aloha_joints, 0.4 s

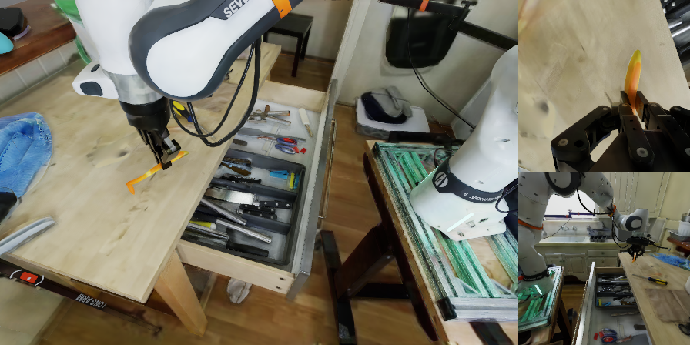R joints -7 30 8 -97 -6 129 -43, 680 2 52, 2 -1 -100, -73 69 -3, 16. Camera 498 367 448, -4 -66 -75, -100 -1 6
[-0.114, 0.532, 0.137, -1.694, -0.110, 2.246, -0.749, 0.18]

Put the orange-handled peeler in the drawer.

[-0.315, 0.262, 0.140, -2.007, -0.052, 2.265, -1.146, 0.00]
